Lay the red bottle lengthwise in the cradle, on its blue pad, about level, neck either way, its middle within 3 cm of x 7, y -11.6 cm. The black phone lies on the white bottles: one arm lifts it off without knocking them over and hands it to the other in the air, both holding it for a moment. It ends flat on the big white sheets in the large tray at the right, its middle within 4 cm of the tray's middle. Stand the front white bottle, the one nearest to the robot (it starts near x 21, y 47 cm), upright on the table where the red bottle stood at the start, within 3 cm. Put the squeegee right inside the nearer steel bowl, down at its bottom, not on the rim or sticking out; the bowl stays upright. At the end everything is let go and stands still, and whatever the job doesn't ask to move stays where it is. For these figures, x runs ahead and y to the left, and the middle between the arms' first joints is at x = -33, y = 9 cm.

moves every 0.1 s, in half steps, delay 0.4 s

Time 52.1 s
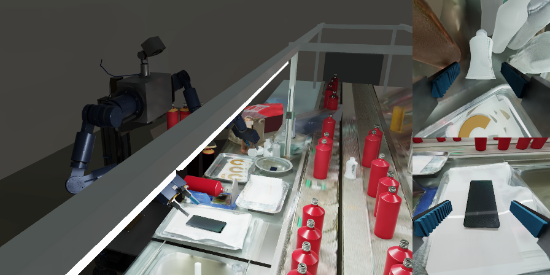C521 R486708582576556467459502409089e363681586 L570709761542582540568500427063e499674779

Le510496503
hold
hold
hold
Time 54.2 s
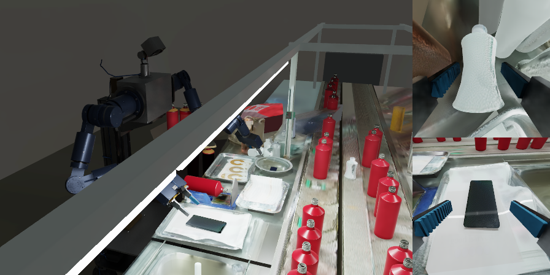C521 R486708582576556467459502409089e363681586 L576718766544581539567500426056e500677785

L495492498
L488482496
L487480492499502498490
L488480491501504497490
L490480489503508497490
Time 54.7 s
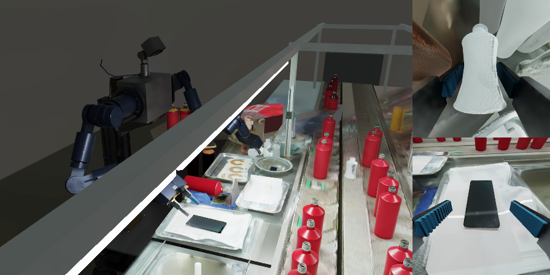C521 R486708582576556467459502409089e363681586 L576718766544581539567500426048e500677785

L489482487502512495490
L489482487502512495490
L489482487502512495490
L489482487502512495490
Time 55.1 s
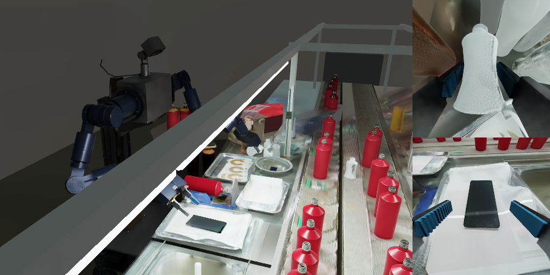C521 R486708582576556467459502409089e363681586 L574714765546580539565499424048e499677785

L490482489504512494490
L489482487504512494490
L489482487502512495490
L489482487502512495490
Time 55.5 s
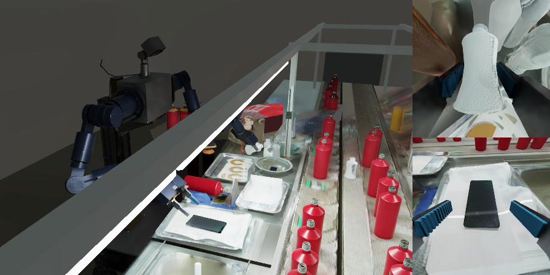C521 R486708582576556467459502409089e363681586 L571710761552578535558498418048e497679785

L490482489504512494490
L490482489504514494490
L489482487502512495490
L489482487502512493490
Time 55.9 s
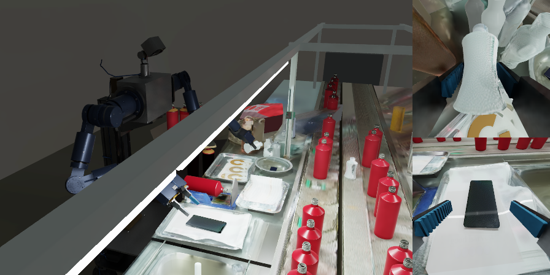C521 R486708582576556467459502409089e363681586 L569706758558575532550498413048e496681787

L489482487502512493490
L490484489504512494490
L489482487504512494490
L489482487502512495490e478512493
